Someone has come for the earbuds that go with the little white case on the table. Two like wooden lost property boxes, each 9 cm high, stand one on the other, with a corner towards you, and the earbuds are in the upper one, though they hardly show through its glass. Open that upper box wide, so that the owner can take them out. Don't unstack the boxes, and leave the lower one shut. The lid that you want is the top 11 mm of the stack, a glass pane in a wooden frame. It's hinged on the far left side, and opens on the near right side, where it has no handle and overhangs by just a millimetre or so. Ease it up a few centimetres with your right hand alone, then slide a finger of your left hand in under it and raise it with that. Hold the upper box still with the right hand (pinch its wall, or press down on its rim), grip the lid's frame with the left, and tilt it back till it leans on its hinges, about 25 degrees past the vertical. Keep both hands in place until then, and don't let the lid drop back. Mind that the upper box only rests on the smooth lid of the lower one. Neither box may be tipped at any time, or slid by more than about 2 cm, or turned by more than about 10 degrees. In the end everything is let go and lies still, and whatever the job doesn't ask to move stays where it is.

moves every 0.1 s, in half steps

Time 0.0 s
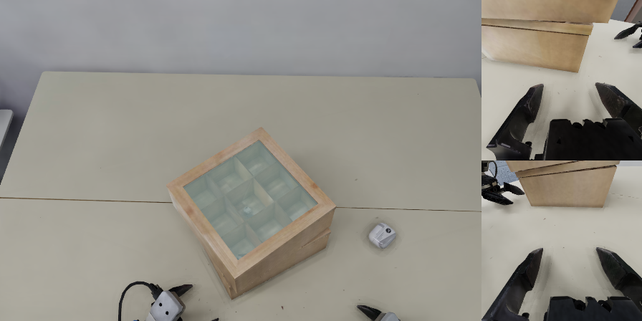C557 R539734304431540561570514570081e561701232 L474728313571541558565496424081e432705241

R487480511506504502500
R473460520510506503500
R454430535518510507500
R444412543523512511500
R437402548527514512500
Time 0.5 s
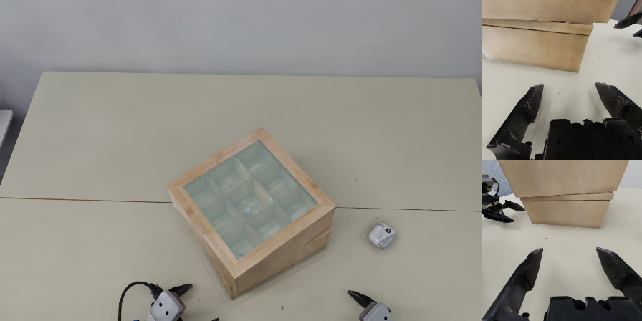C557 R532723311434530569574508567081e559703233 L474728313571541558565496424081e432705241

R435400548527514512500
R433402546527514512500
R432404544525512511500
R440420536521510509500
R447436527516508507500
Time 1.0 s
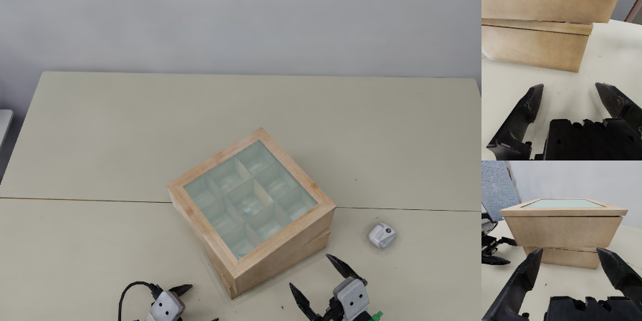C557 R519702322441511580581501559081e555708240 L474728313571541558565496424081e432705241

R467466514508504506500
R482484503
R492498498
R494496498
R494496498
R494496498
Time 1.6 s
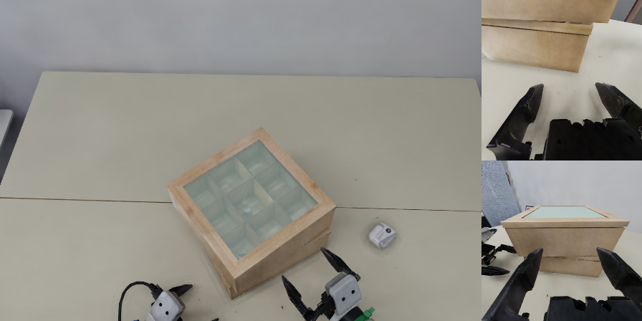C557 R517700323443508581582501558081e554709243 L474728313571541558565496424081e432705241

R494496498
R494498498
hold
hold
hold
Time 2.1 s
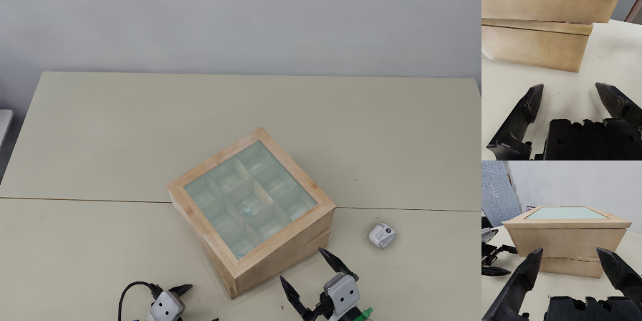C557 R516699323442508581581501558081e554709243 L474728313571541558565496424081e432705241

hold
R489498513 L498488506512504503461
R480496527498498502500 L497474510522508505461
R474500534 L495462516535514508474
R480510531494500500500 L493454518541516508493
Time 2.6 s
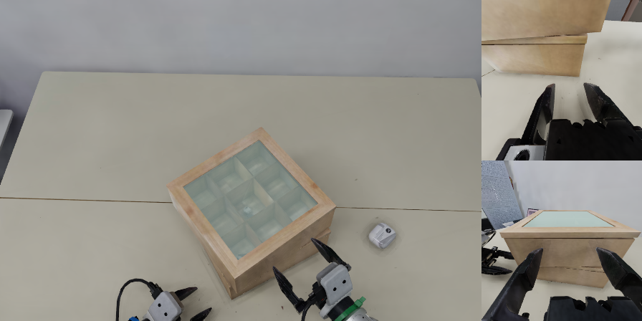C557 R512697327441506580580501559081e553710249 L474724314573535559561507421043e432705242

R485510521 L491450521545516509500
R493506516 L491450521545516509500
R497502512 L491450521543516510500
R499496510 L491450521543516510500
R500494508 L491450521543514508500
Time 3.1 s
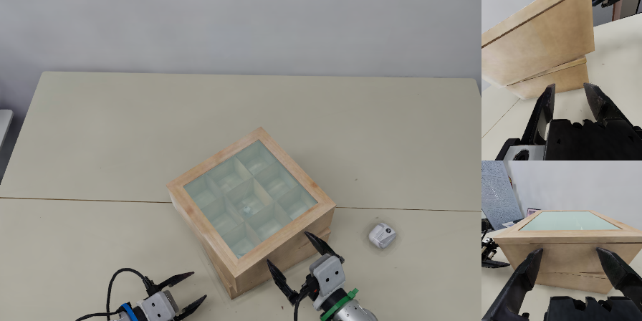C557 R510697330441507580581502559081e552710253 L473715318578521558549536421043e431705246

R498490506 L489452521543514508500
R498486504 L489452519543516510500
R500480502 L489452519545516509500
R500476502506500504500 L489452519545516509500
R500476504510500507500 L489452519543514508500
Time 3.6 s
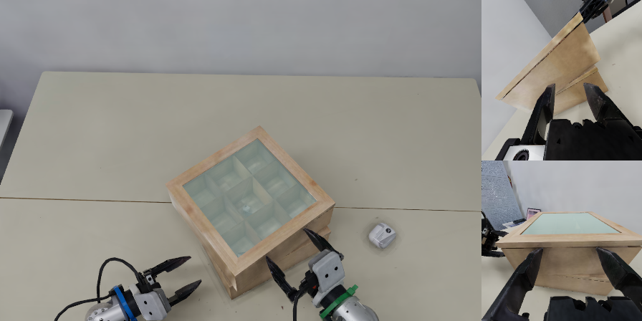C557 R509694331441507580581503559081e552710255 L472705322585509553536563431043e430705254

R498470506519500515500 L489452517543514510500
R501466510527502518500 L489452517543514508500
R499466510525502515500e490506493 L487452519543514508500
R499466512523502511500e494502504 L487452519543514508500
R497466510514502505500 L487450517543514508500
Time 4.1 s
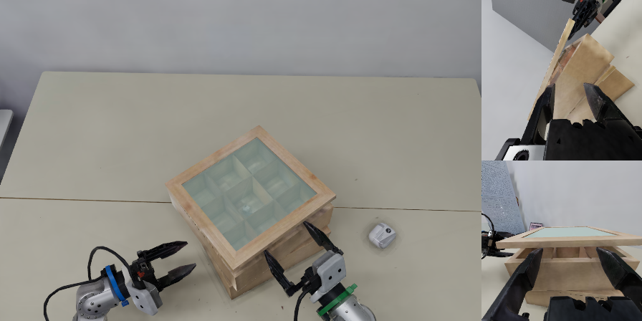C557 R508688332441489580580503560081e549711254 L470696326590500543524584451043e430703265

R497464512508502504500 L487450517543514508500
R496476508 L487454517538512506500
R498488502 L489462513532510504500
R502496500 L491470511524508503500
R502496500 L492476508518506501500
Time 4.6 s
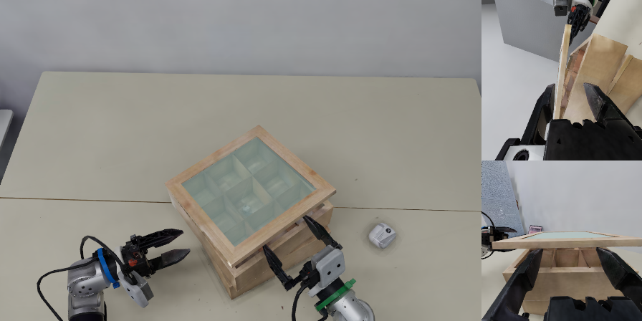C557 R508685334442487580581502559081e549711257 L469689328594495534515594471043e431699276

R502496500 L492478508516506499500
R502494500 L494478506516506501500
R502496500 L492474508516504501500
L494476508516504501500
L494478508514504499500
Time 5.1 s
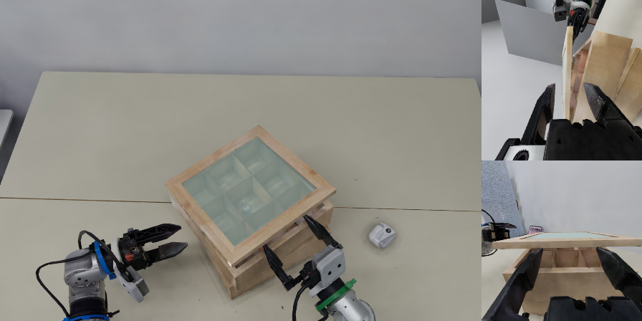C557 R508684334442487580581502559081e549711257 L468686330596494529512597480043e432695281

L496482506510502499500
L496488504
L496490502
L498490502
L498488504
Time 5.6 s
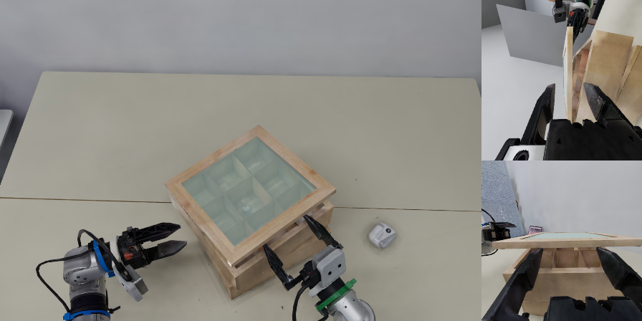C557 R508684334442486580581502559081e549711257 L468685330596494528512598482043e433694283

L498488504
L498490504
L498494502
L498496500
hold
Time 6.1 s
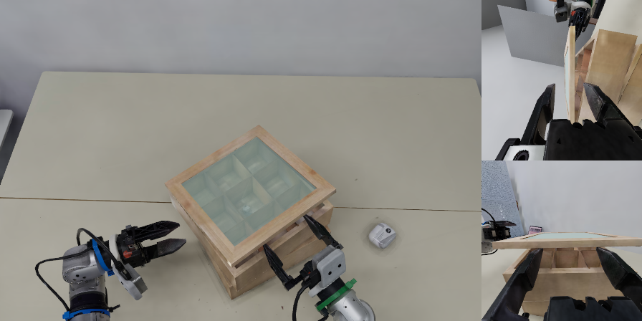C557 R508684334442486580581502559081e549711257 L468684330596493528512598483043e433694283

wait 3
L523502511
L547504521498502500500
L564504524
L561502520
L547500515
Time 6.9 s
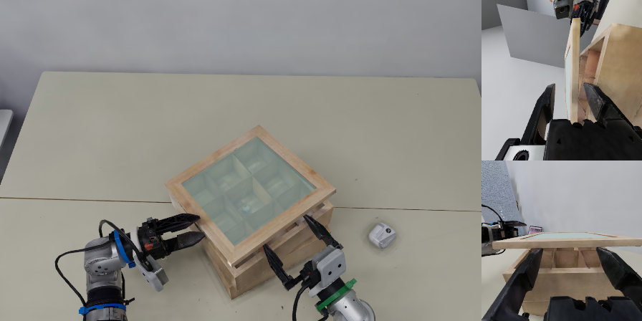C557 R508684334442486580581502559081e549711257 L478684334596492527513598483043e438696285

L537494514
L521486509498500500500
L508480508496500498500
L500474506492502492500
L498472508485506487500
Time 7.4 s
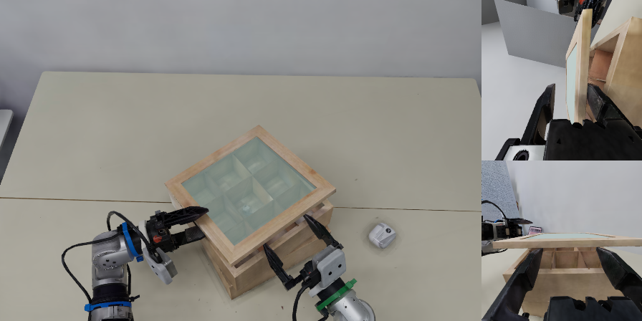C557 R508684334442486580581502559081e549711257 L480681336596492528514597479043e440696287

R500508504492496494500 L497462510481508481500
R500514506485494489500 L493458514479508477500
R500528504473494482500 L491460515477510477500
R500538500465498478500 L489460517477510475500
R500530498473500484500 L493472512485506483500
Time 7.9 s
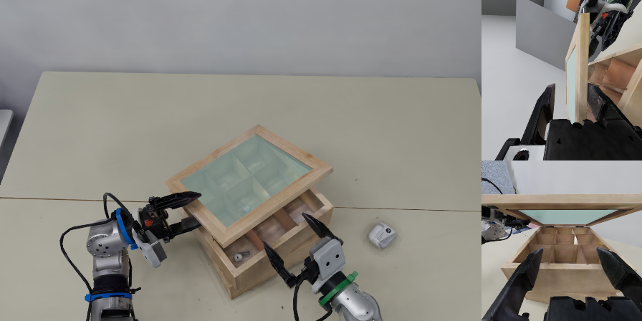C557 R508687334439502579579501561081e553708262 L478674339595482524526589463042e440693289

R500532496475500483500 L495478510487504485500e492484506
R502532498475500483500 L497482510489504489500e492484506
R502526498477498483500 L495480510491504488500
R502526498481500487500 L498484508493502490500
R504526498483500489500 L498488506494502494500
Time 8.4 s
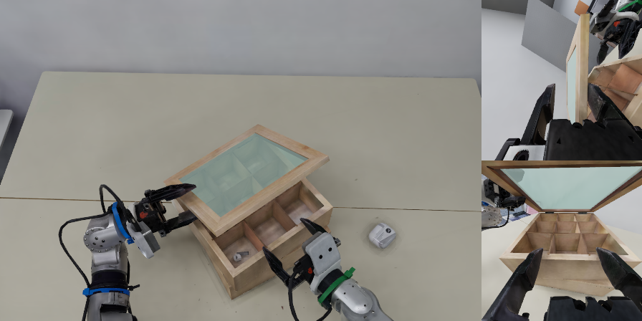C557 R508692334440520577579502561081e554705267 L477671340594478524531584456042e439690290

R504524498485500491500 L500490504494500494500
R502522500490500493500 L500490502
R504522500494502496500 L502490500
R504522502e513496489 L504494500
R504520502e514496491 L504496500
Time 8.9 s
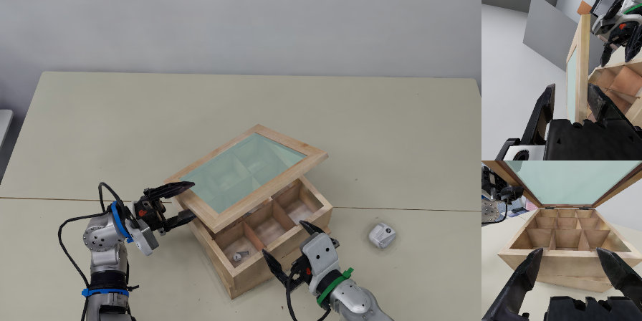C557 R508694333441523577579501561081e555705268 L477670341594476525533582454042e439690290

R502520500492500498500 L502496500
R504518500492500498500 L502496500
R504520500492500498500
R504520500492500496500
R504520500492500496500
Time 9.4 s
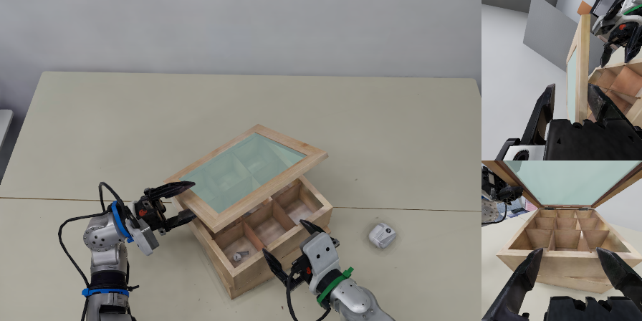C557 R508694334441523577579501561081e556704267 L477670341594476525533582454042e439690290

R504520498492500496500
R504516498494500498500
R502514498494502498500
R502514500494502498500
R502514498494500498500
R502514498494500498500
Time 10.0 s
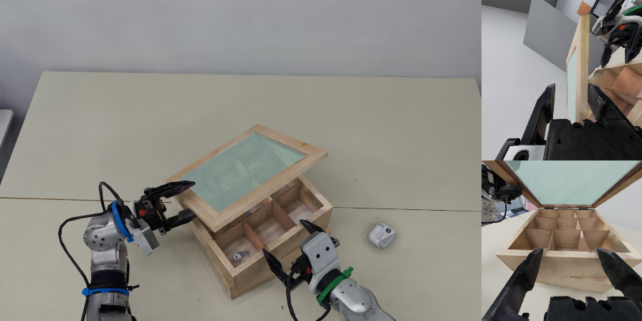C557 R508694334441523577579501561081e556704268 L477669341594476525533582454042e439690290

R502514498494500498500
R502514498494500498500
R502514498494500498500
R502514498494500498500
R502514498494500498500
R502514498 L498502500498502496481
R502514498 L498500502494504494481
R502514498494500498500 L494498504489502491474
R504514498 L496498502485500489483
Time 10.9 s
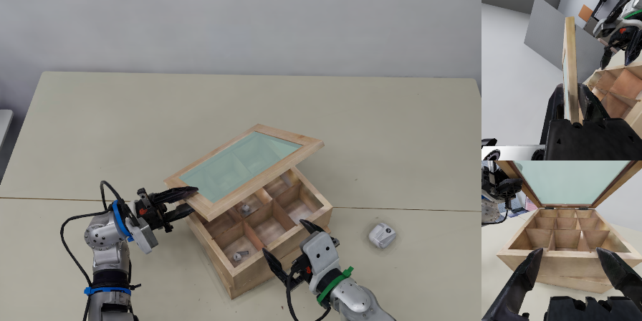C557 R508694334440523577579501561081e556704268 L477669341593474524535579450015e439690291

R504514498 L494496504485500489489
R504514498 L494494504488500493495
R504514498 L489486513485500491500
R504514498 L487480517481500489500
R504514498 L479474525473500482500
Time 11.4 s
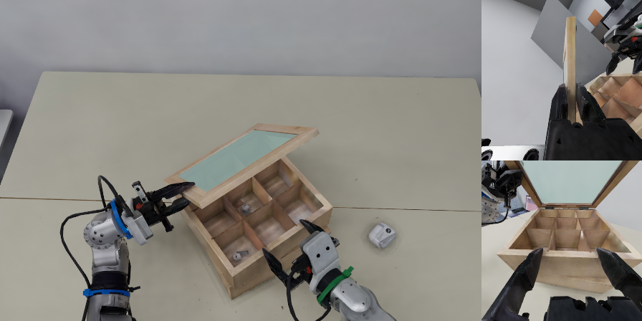C557 R508694334440523577579501561081e556704268 L475667343591468528542569441011e439691290

R504514498 L476470531467500478490
R504514498 L470468538462500474490
R504514498 L468472540460500474504
R504514498 L466476542460500474500
R502514498 L467480544460500474490
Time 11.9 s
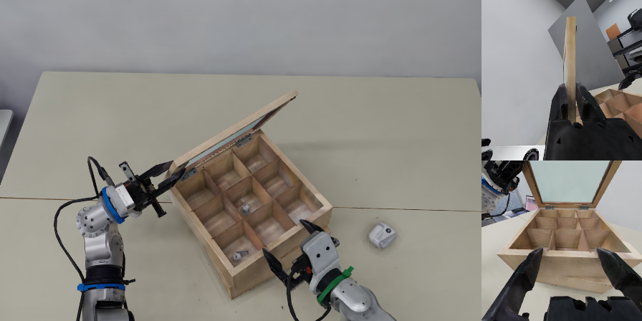C557 R508694334440523577579501561081e556704268 L469660352584460538553542426011e438687292

R504514498 L465484544462498472504
R504514498 L465488546462496472500
R502514498 L463492548462494472500
R504514498 L463496548460492472500
R504514498 L463502550460490472506
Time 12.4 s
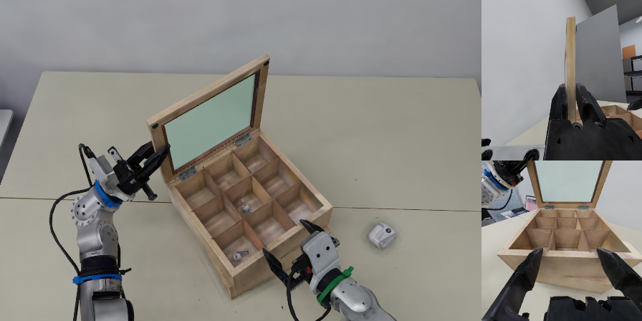C557 R508694334440523577579501561081e556704268 L462656362573456552561508421011e439683294

R502514498 L463506550460490472500
R502514498 L463512550460490474500
R502514498 L467514546463490478500
R502514498 L476514531471492486500
R502514498 L479514525475492487507
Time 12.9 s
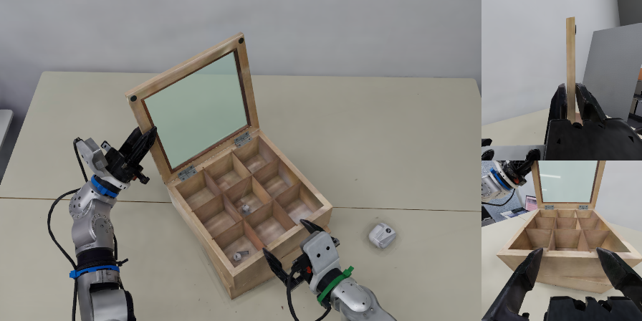C557 R508694334440523577579501561081e556704268 L455657371561459568565478427012e439679296

R502514498 L483514523479494489500
R502514498 L485514521479494491500
R502514498 L489512517484496493500
R502514498 L491512513486498495500
R502514498 L493512512486498497500
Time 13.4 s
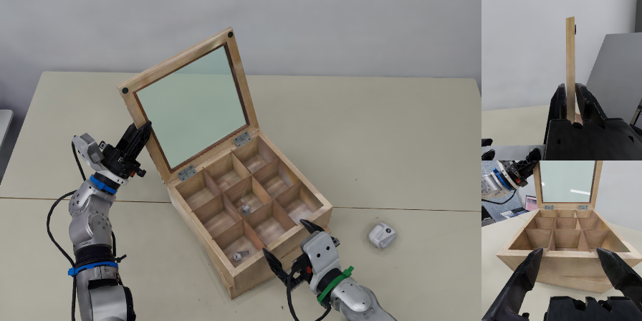C557 R508694334440523577579501561081e556704268 L452659376555463575566464434013e440677297

R504512498 L493512512486498497500
R504512498 L495510510490498499500
R502514498 L494510508492498498500
R502514498 L496510506492498498500
R502514498 L498508504494498500500
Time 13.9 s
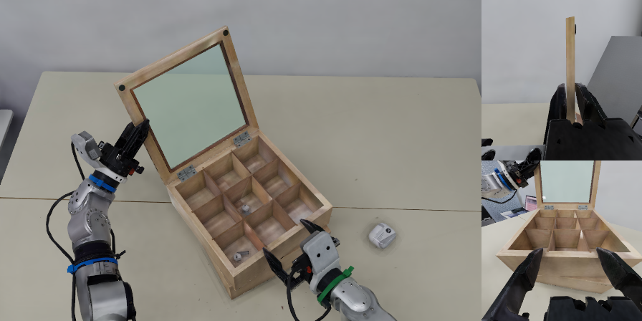C557 R508694334441523577579501561081e556704268 L451660377553466578565458437013e440675298

R502514498 L500506504
R502514498 L498508502
R504512498 L498508502
R504512498 L500508502
R502514498 L500508502
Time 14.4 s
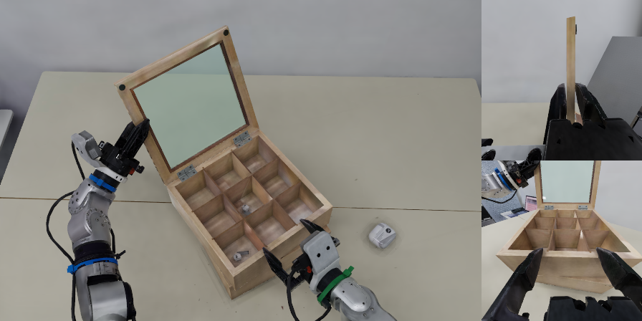C557 R508694334440523577579501561081e556704268 L451660377553466578565458437014e440675298

R502514496 L500506502
R502514496 L500506502
R502514498 L500506502
R502514496 L498506500
R502514496 L498506500
R502514498 L500504500
R502514496 L500504500
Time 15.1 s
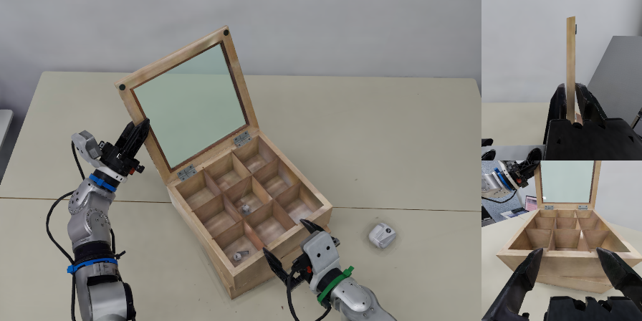C557 R508694334441523577579501561081e556704268 L451660378553467578566458438014e440675297

R502514498 L500504500
R502514498 L498504500
R502514498 L500504500
R504512498 L500504500
R504512498
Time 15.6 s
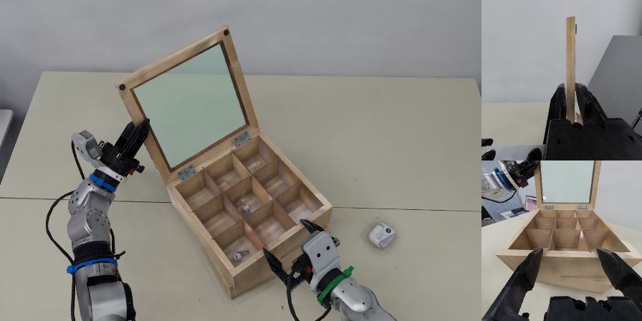C557 R508694334440523577579501561081e556704268 L451660378553467578566458438014e440675297

R502514498
R502514496
R502514496
R502514498 L498504500500500500514
R502514496 L498504500500500500514
R504494496 L496502494500502500527
R504474496 L497492488504502502519
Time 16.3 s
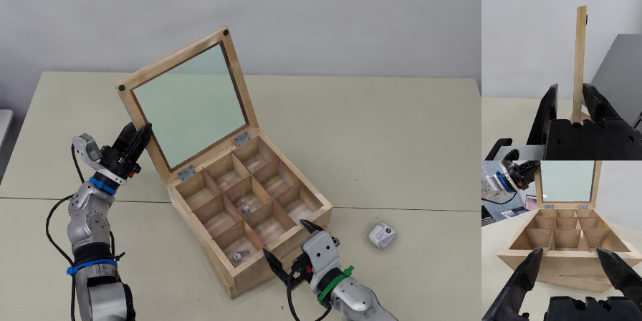C557 R508694334441526576579502561081e556704268 L450664378552471580567455441039e439676296

R515462481 L488492473506502500527
R524452469 L481482457512504497518
R530450460508500504500e531484488 L479476451514504497529
R528456462512500503500e542482471 L483472457514504497521
R522464465512500505500 L486468465514504497512
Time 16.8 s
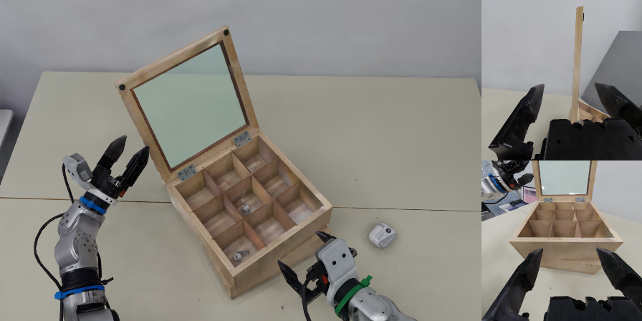C557 R515692326442533575580503560081e560700268 L445669371552473581567455441079e433685289

R512460473513498509500 L486470471512502497500
R509462483512498507500 L489472479510502497500
R509468487512500505500e531482474 L491474481510502497500
R507472488510500503500e530482470 L491474484510502497500
R505470488512500505500 L491476482510502497500
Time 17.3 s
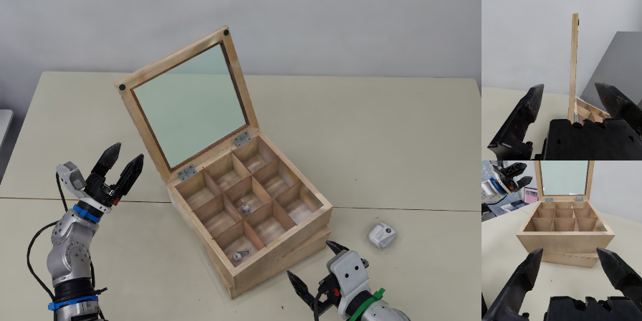C557 R518691322442532575580503560081e565698261 L443670367553472580567455441080e431688286

R499468490512498507500 L491476484510502497500
R508470492512500505500 L491476482510502497500
R506472492510500505500 L491476484510502497500
R504474496510500503500 L493474486510502497500
R500474500510500503500e510492491 L495472490510502497500
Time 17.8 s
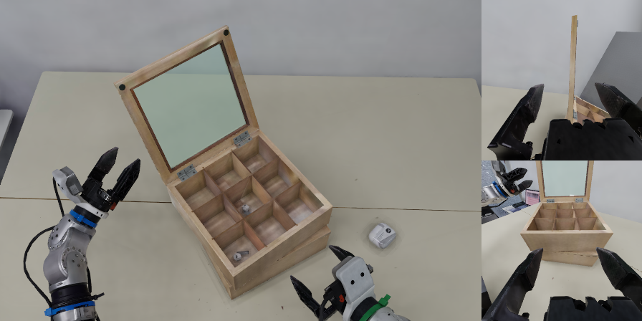C557 R520690319442531575580504560081e566698259 L442670365553472580567455440080e430689284

R498474502510500503500e508492496 L496472494510502497500
R496476502510500505500 L496474494510500497500
R494476502510498505500 L496474494510500497500
R496478504510500505500 L498472494510500497500
R500482504508500504500 L498480496508500498500
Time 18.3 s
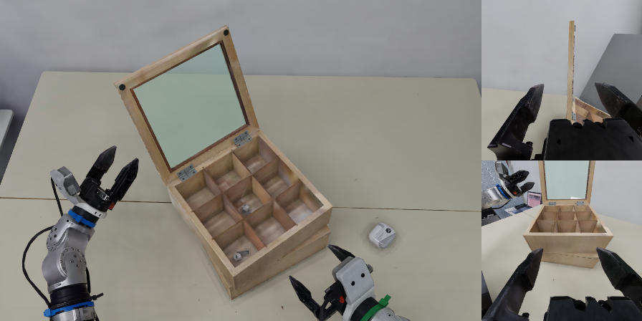C557 R519688319441528575579504561081e567698258 L441668365553470580566456439080e430689284

R502486504506502502500 L500486498
R502492502 L500490498
L500494500
hold
hold
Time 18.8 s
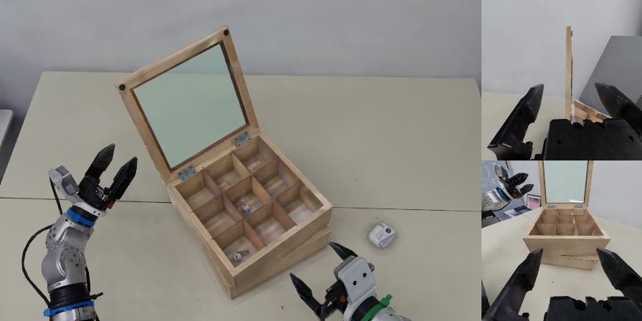C557 R519687320441526576579503561081e567698258 L441667364552468579566457438080e430688284

hold
hold
hold
hold
hold
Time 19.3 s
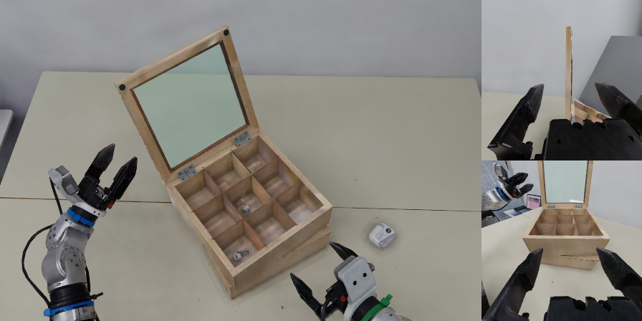C557 R519687320441526576580503561081e567697258 L441667364552468579566457438080e430688284

hold
hold
hold
hold
hold
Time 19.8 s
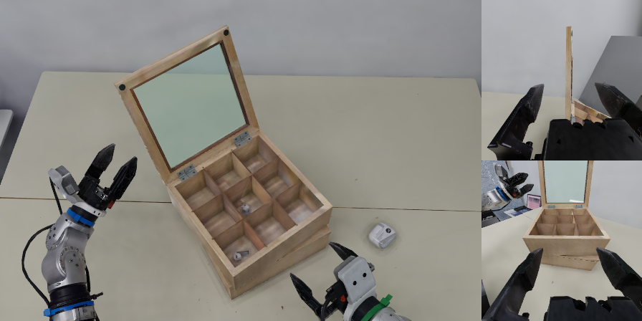C557 R519687320441526576579503561081e567697258 L441667364552468579566457438080e430688284

hold
hold
hold
hold
hold
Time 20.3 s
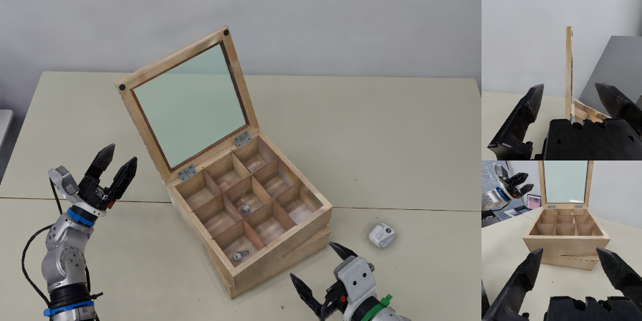C557 R519687320441526576579503561081e567697258 L441667364552468579566457438080e430688284

done
